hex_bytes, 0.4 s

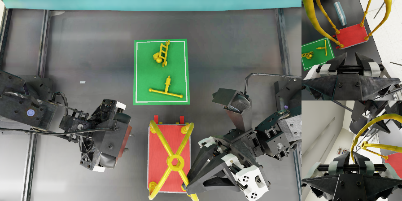R 53 379 -61, -87 0 -49, -19 92 34, 7. L -79 507 18, 56 81 -18, -30 -1 -96, 30. Camera 680, -4 97 23, 100 4 0

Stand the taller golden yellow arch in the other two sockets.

7DD847802800800800FFF800800800800800800875
